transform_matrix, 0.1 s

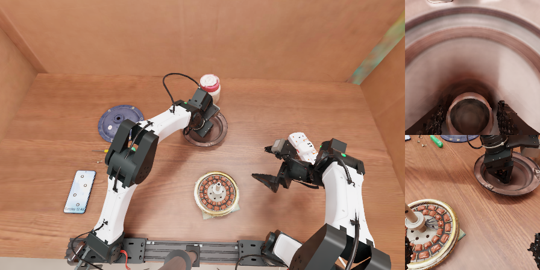R 245 -211 189, 41 76 -50, 88 -48 -1, 96. L 461 -33 22, 30 -27 -91, -65 -76 1, 42. Camera -14 -22 825, 48 0 -88, 2 -100 1
right matrix: 0.248 0.879 0.408 0.245 0.434 -0.478 0.764 -0.211 0.866 -0.013 -0.500 0.189; gripper: 0.096
left matrix: 0.700 -0.647 0.303 0.461 -0.589 -0.763 -0.268 -0.033 0.404 0.009 -0.915 0.022; gripper: 0.042

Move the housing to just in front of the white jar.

right gripper: 0.097
left matrix: 0.688 -0.647 0.329 0.468 -0.580 -0.762 -0.288 -0.041 0.437 0.008 -0.899 0.019; gripper: 0.000
